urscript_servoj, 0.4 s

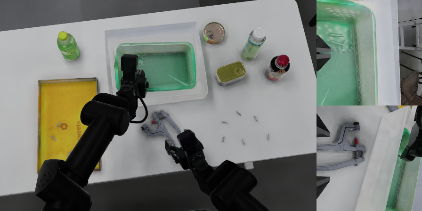R joints 1 -25 39 -103 -29 31 -19, 401 -58 41, 69 32 -64, 43 -90 0, 64. L joints -43 8 -52 -49 57 26 19, 627 54 62, 68 -20 -70, -18 -98 10, 3. Camera 144 24 1368, 27 -2 -96, -7 -100 0
servoj([0.0182, -0.4445, 0.6777, -1.7920, -0.5134, 0.5432, -0.3309]) # right
rq_move(103) # right
servoj([-0.7588, 0.1412, -0.9055, -0.8524, 0.9876, 0.4458, 0.3319]) # left
rq_move(248) # left

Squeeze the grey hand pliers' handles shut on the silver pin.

rq_move(202) # right
servoj([-0.7589, 0.1412, -0.9056, -0.8514, 0.9873, 0.4455, 0.3314]) # left
rq_move(192) # left
